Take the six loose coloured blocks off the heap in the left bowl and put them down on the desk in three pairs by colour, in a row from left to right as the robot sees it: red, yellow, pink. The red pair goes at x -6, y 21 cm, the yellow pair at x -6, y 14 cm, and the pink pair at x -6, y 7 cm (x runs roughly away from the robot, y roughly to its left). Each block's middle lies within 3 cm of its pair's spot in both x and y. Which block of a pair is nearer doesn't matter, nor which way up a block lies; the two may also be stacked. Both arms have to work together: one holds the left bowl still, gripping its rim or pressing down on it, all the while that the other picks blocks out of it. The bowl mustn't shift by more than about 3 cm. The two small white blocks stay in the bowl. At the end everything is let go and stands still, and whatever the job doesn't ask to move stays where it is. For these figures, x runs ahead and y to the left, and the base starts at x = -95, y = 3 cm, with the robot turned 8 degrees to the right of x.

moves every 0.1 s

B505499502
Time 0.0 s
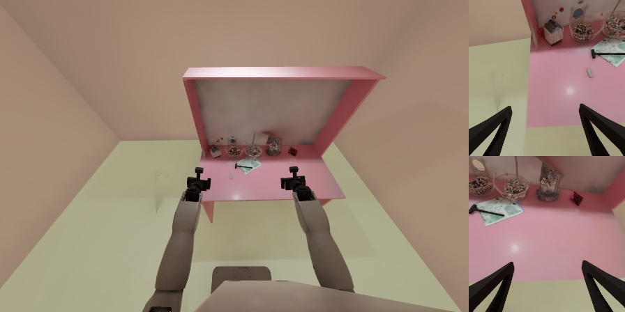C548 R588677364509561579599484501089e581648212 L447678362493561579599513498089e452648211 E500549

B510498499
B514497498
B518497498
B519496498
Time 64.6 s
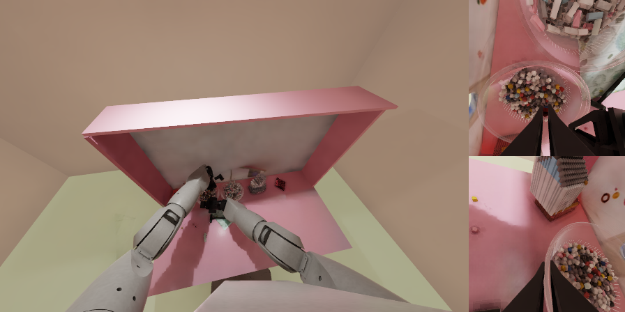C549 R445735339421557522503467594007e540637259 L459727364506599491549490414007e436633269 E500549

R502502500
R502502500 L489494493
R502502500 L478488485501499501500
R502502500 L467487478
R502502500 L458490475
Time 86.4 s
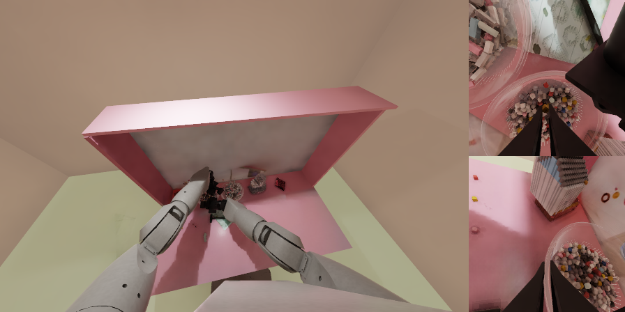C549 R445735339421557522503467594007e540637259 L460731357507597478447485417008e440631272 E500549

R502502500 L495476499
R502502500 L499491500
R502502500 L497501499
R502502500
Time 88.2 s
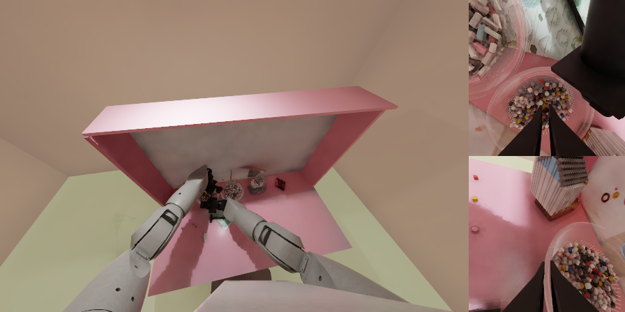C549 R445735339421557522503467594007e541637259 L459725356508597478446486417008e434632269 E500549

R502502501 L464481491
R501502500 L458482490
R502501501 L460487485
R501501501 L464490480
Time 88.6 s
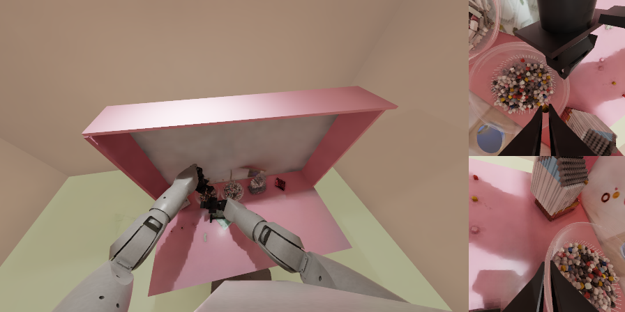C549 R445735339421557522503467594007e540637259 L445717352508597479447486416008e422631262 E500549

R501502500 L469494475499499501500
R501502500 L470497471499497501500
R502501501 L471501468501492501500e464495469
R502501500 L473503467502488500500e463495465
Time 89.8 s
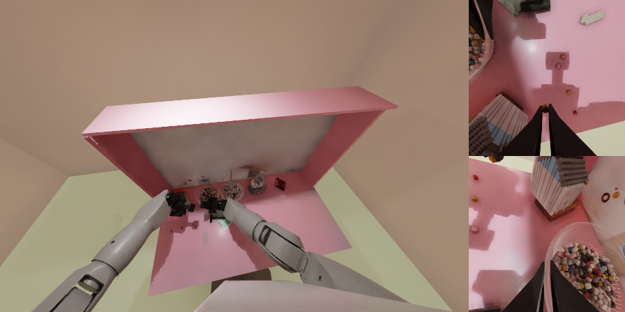C549 R445735339421557522503467594007e540637259 L420724319515599495492496400008e395629223 E500549

R502502500 L495530470501487499500
L497532472501486499500
R502501500 L501534476502486499500
R502501501 L503532478501487499500
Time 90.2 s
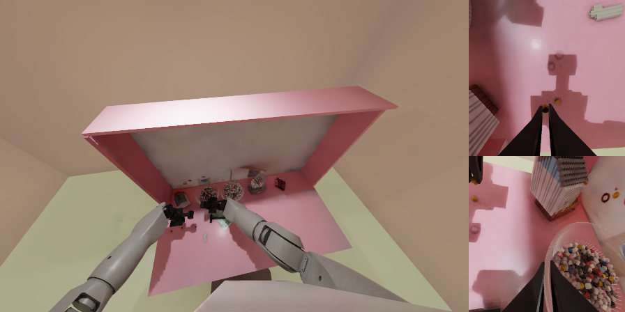C549 R445735339421557522503467594007e540637259 L417735311516599502511500401008e397632214 E500549

R502502501 L503523483500492499500
R501502500 L503519488500497499500
L500517494
R502502500 L499515496
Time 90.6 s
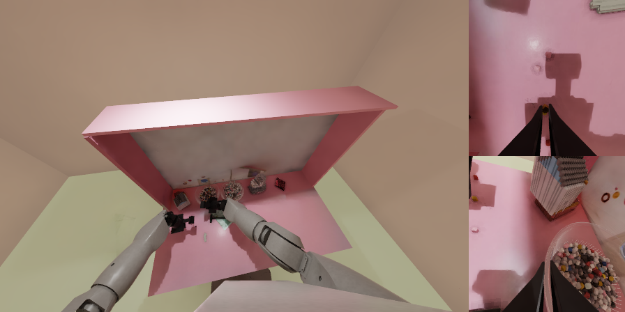C549 R445735339421557522503467594007e540637259 L417743305516599503517500401008e400634210 E500549

L501513496
L501510497
L502509498
R501502500 L501508498
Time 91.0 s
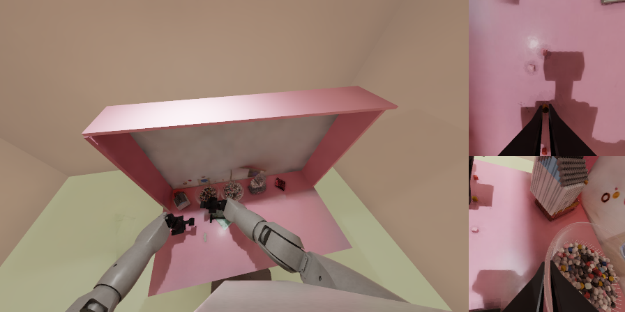C549 R445735339421557522503467594007e540637259 L417747304516599503517500401008e401635210 E500549

R502501500 L501507499
R502501501 L502507499
R502502501 L501507499
R501502501 L502504500500500499514
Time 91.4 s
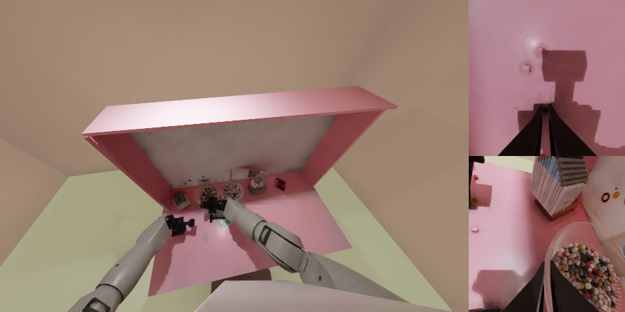C549 R445735339421557522503467594007e540637259 L417749303517599503517500401010e402636210 E500549

R501501500 L502502500500500499507
R501501500
R502501500 L502501501
R502502500
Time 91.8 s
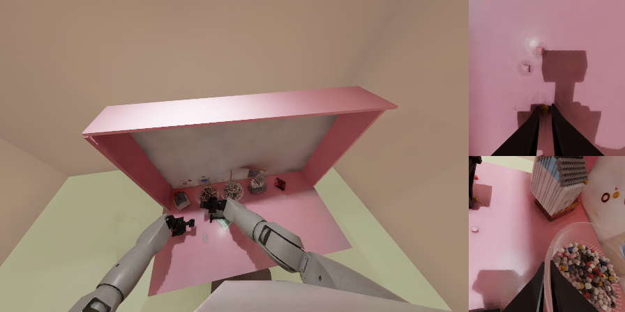C549 R445735339421557522503467594007e540637259 L417749303517599503517500401015e403636211 E500549

R502502500
R502502500
R502501501
R502502500
R501502500
hold
R502502500
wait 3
L501486502
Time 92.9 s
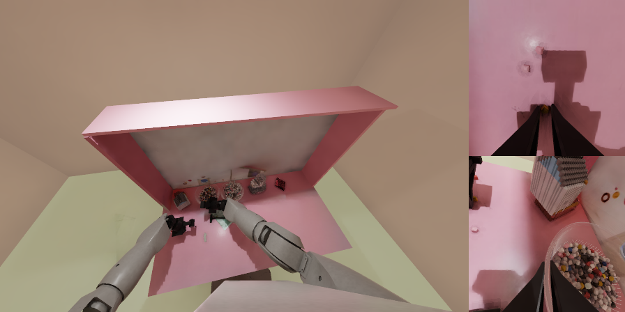C549 R445736339421557522503467594007e540637259 L417749303517598503517500401015e402636211 E500549

R501501500 L501471503
R501501500 L502464507499504500500
R502502500 L494465510498507501500
R502502500 L494468516498508500500
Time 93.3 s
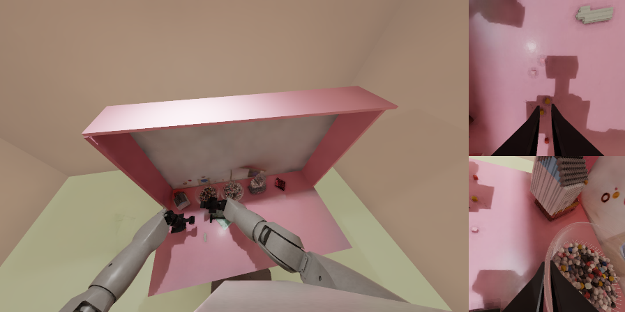C549 R445735339421557522503467594007e540637259 L420737306519598500512498401015e398633211 E500549

R502502500 L499467522499509499500
R501502500 L502468526499509499500
L503470526499509499500
R502501500 L504473528499508499500
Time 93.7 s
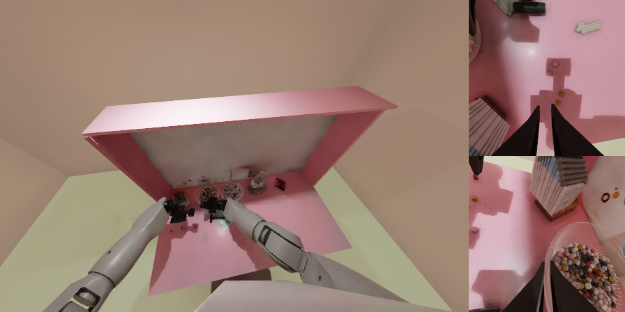C549 R445735339421557522503467594007e540637259 L422726315521598496499496400015e396631219 E500549

R502501500 L505475529499508499500
R502502500 L507479531499508499500
L509483532498508499500
R501502500 L514488533498508499500
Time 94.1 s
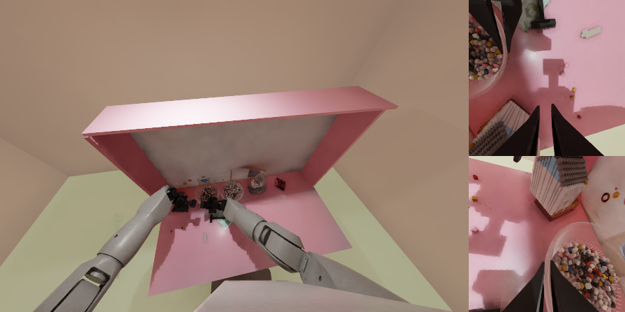C549 R445735339421557522503467594007e541637259 L425719326522597490487493401015e398630230 E500549

R502502500 L518490534499508498500
L519493534499508498500
R501501500 L517495533498508499500
R501501500 L519498532498508499500
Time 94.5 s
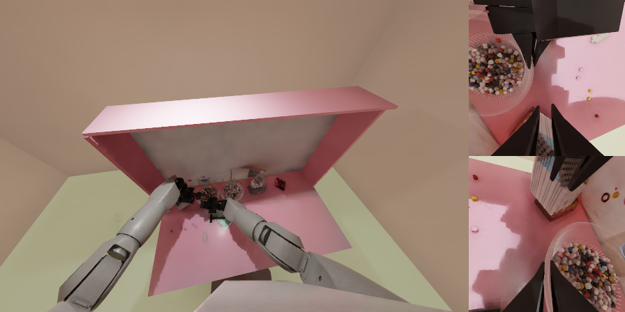C549 R445735339421557522503467594007e540637259 L432717338523596485475491404015e406631244 E500549

R502502500 L523499531499508498500
R502502500 L526505526499508498500
R501502500 L527509522498508499500
L528514517497508499500
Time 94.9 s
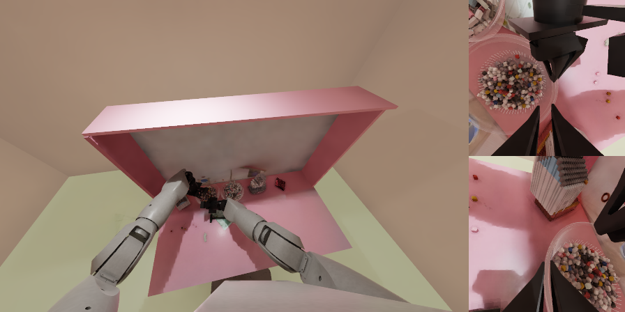C549 R445736339421557522503467594007e540637259 L442720348523595481463490408015e417632257 E500549

L529517514498508498500
R502501500 L527519512498508498500
R502501500 L523519510498508499500
R502502500 L515512507499505499500
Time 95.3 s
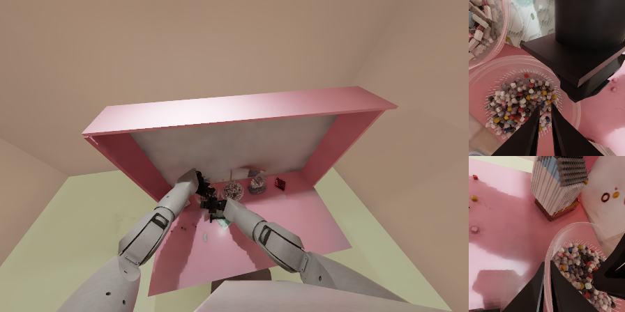C549 R445735339421557522503467594007e541637259 L452728351523594475452489413015e429632267 E500549

R502502500 L512510507
R501502500 L508512505
R501502500 L503513503
R502501500 L506510502
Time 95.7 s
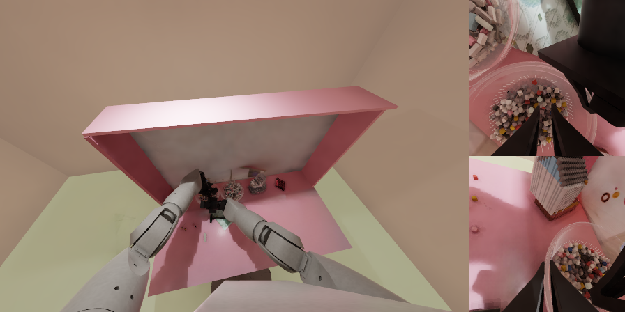C549 R445735339421557522503467594007e540637259 L456733353523594476452489413015e435631271 E500549

L508507503
R501502500 L506506502
R501502500 L503505502
L502505501
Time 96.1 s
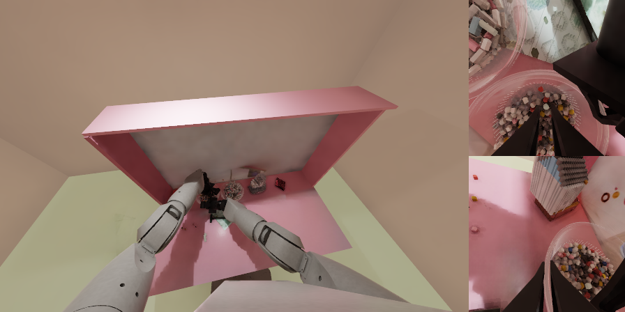C549 R445736339421557522503467594007e540637259 L459735354524594476452489413015e440630274 E500549

L502506501499501501500
L502505501
L502502501
hold
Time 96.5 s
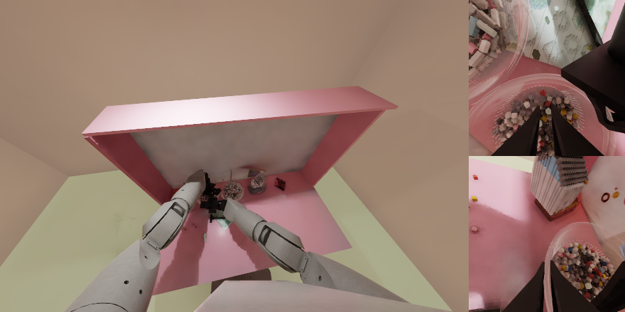C549 R445736339421557522503467594007e540637259 L460737355523594475451489413015e443629276 E500549

R502501500 L497500500
L496500499
R501502500 L497500500
L498501499
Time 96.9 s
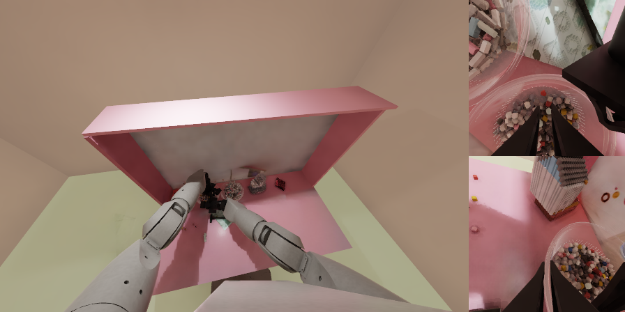C549 R445736339421557522503467594007e540637259 L460737355523594475451489413015e443629276 E500549

hold
hold
hold
L501504499
L503506499
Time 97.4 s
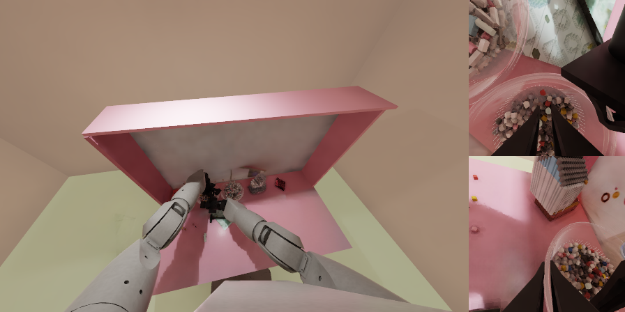C549 R445736339421557522503467594007e540637259 L459738354522594475451488413015e443629276 E500549

L504507499
L508506500
L509506500
L508505501
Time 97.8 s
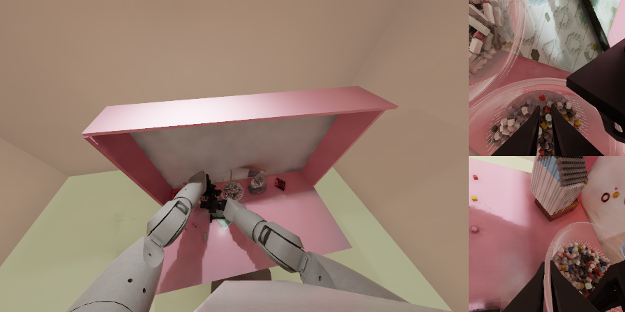C549 R445736339421557522503467594007e540637259 L461741354522594475451488413015e446628278 E500549

L505504500
L504501501
R502501500 L503500501
L502500501
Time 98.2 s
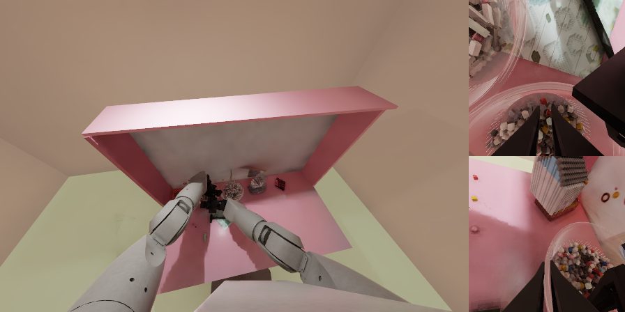C549 R445735339421557522503467594007e540637259 L461741354523594474451488413015e448628278 E500549

R501502500 L502500501
R501502500
hold
hold
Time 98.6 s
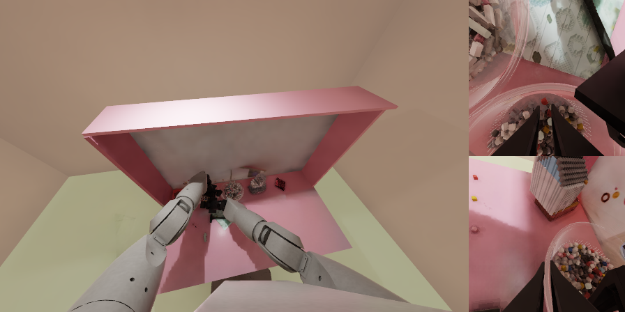C549 R445736339421557522503467594007e540637259 L462741354523594475451488413015e448628279 E500549

hold
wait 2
L502502500500500500506
R502501500 L504505499500500500506
L505504499
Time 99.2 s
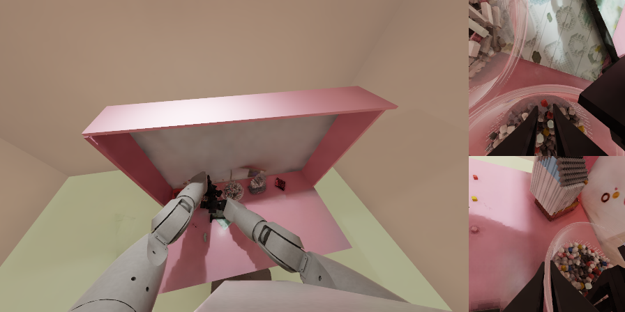C549 R445735339421557522503467594007e540637259 L462742354523594475451488413019e450627279 E500549

R501501500 L505503499
R501502500 L502504499
R502502500 L500504499
R502501500 L501503499
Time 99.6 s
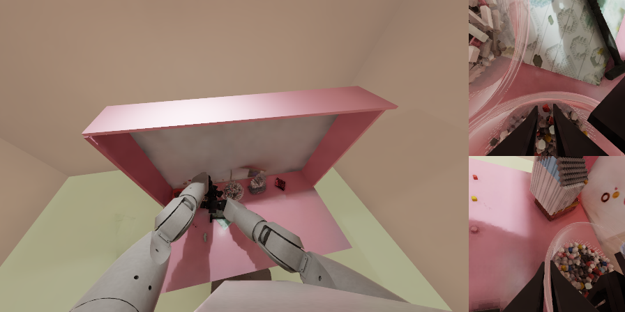C549 R445736339421557522503467594007e540637259 L463743353523594474451488414020e452627281 E500549

L501502500
R501501500
hold
R502502500
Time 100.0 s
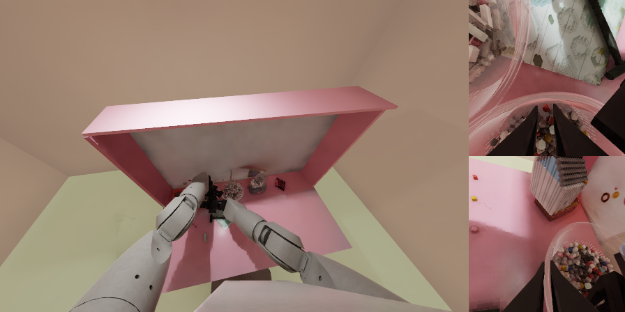C549 R445735339421557522503467594007e540637259 L463744354523594474451488414020e453626281 E500549

R502502500
hold
R501502500
R501501500
hold
R501501500
R501501500 L501500499
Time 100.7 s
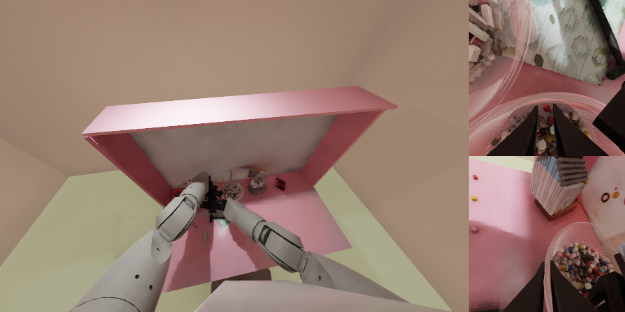C549 R445735339421557522503467594007e540637259 L463744354523594475451489414020e453626281 E500549

R502502500 L502500499
R502501500 L500501498500500500495
L498501498500500500495
R501502500 L497501498500500500492
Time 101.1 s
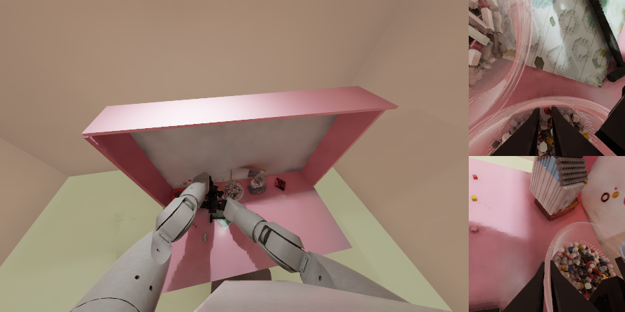C549 R445735339421557522503467594007e540637259 L464744354522594475451489414014e453627281 E500549

L498501499500500500494
L498501498499499500495
L499500500500499500495
L499500500500500500495
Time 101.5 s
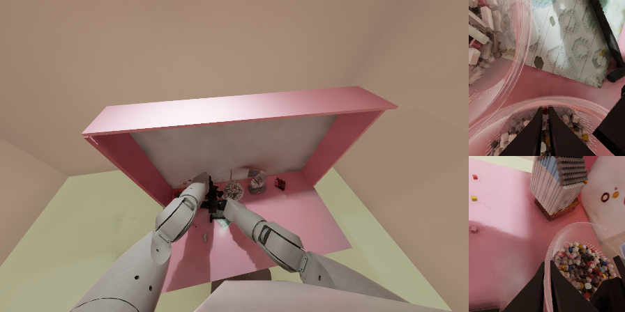C549 R445736340421557522503467594007e540637260 L464744353522594475451489413008e452627280 E500549

L499500499500500500495
L500500500500500500495
L497490502500500500506
L495479505
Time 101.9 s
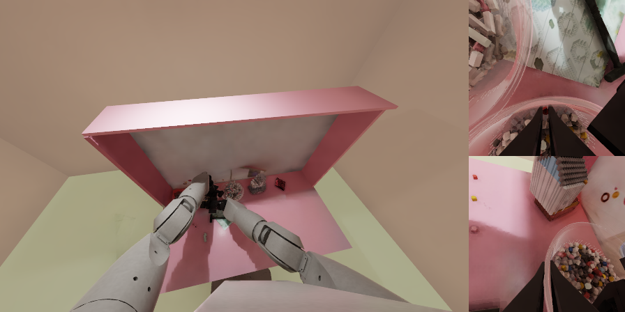C549 R445736340421557522503467594007e540637260 L465741354523594475451489414007e449628278 E500549

L493469506
L490472502
L490462501
L493474499
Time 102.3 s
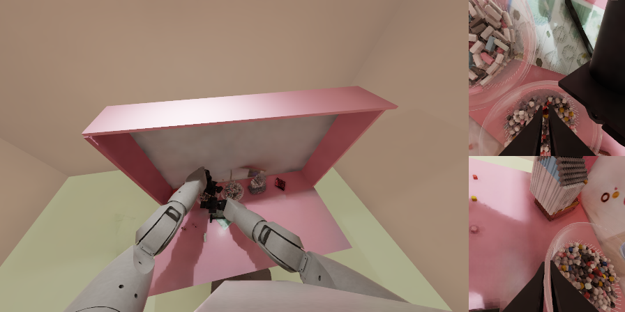C549 R445736339421557522503467594007e540637260 L463728355523594475451489414008e438631272 E500549

L496489501
L495501500
hold
hold
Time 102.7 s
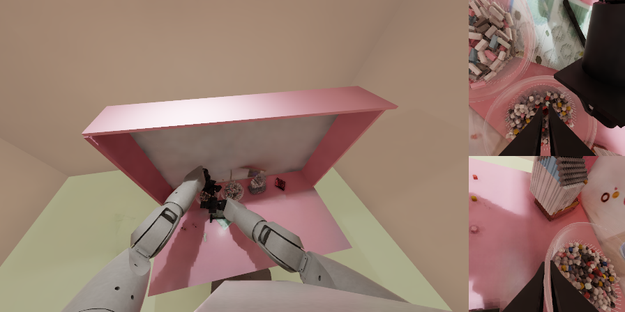C549 R445736339421557522503467594007e540637259 L462727355523594475451489413008e434631270 E500549

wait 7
L487493499500494500500
L474487497501489500500
L462485493502486499500
R502501500 L452487490502486501500
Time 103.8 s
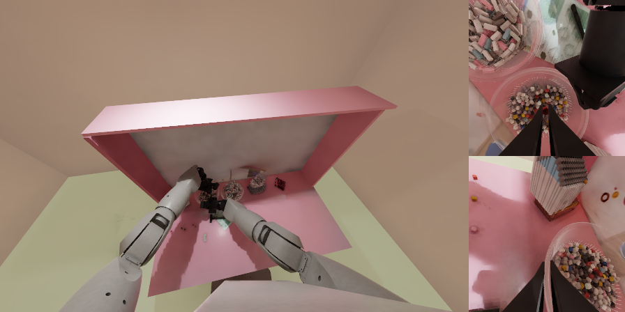C549 R445735339421557522503467594007e540637259 L456721356528594482465493407008e427632264 E500549

R502501500 L454491482501486501500
R502501500 L461493478501486501500
R502502500 L469497472501487500500
R502502500 L471500469502487500500
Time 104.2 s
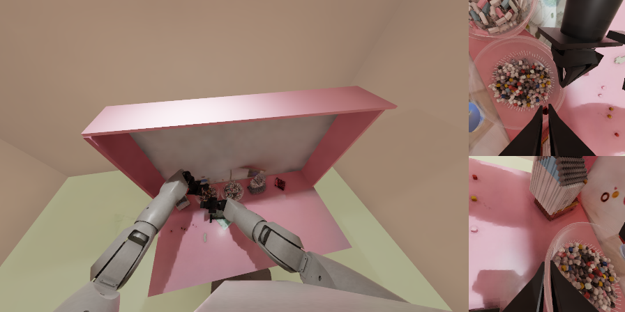C549 R445735339421557522503467594007e540637259 L442717349531595491484496401008e414634251 E500549

R502501500 L475503464501486500500
R502501500 L477506460501486500500
R502502500 L478507460501487500500
R502502500 L479507460501487500500
